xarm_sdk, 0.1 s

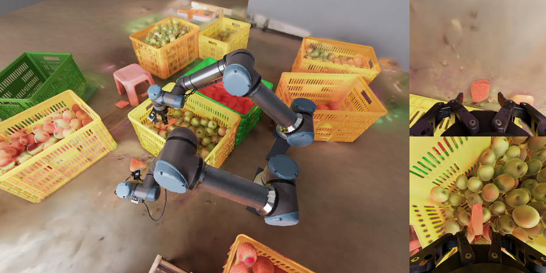R 746 44 252, 12 -18 -98, -72 66 -21, 56. L 632 406 67, 11 -49 -87, 97 23 -1, 88. Camera 106 658 1191, 29 -53 -80, -88 -48 0
right.set_servo_cartesian([746.4, 43.8, 252.1, -167.7, -3.1, -133.5])
right.set_gripper_position(541)
left.set_servo_cartesian([631.7, 406.0, 66.8, -179.6, 29.8, 103.5])
left.set_gripper_position(850)

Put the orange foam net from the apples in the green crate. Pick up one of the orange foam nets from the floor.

right.set_servo_cartesian([757.7, 43.2, 214.3, -168.2, -3.1, -133.5])
right.set_gripper_position(536)
left.set_servo_cartesian([639.4, 383.9, 27.9, -179.6, 29.9, 103.1])
